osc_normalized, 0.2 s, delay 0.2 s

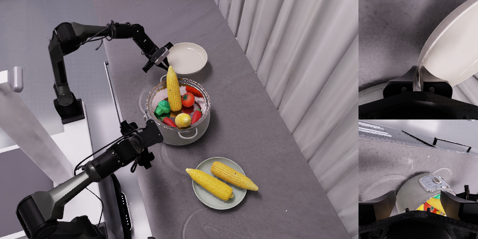R 246 -106 185, 24 51 -82, -23 85 47, 82. L 454 271 76, 50 -34 -79, 86 31 41, 4. Camera 216 -600 1073, 17 51 -84, 95 -32 0

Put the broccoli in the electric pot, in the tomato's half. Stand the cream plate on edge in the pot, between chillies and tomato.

[0.000, 0.000, 0.000, 0.004, -0.003, 0.000, -0.91, 0.000, 0.000, 0.000, 0.000, 0.000, 0.000, 1.00]
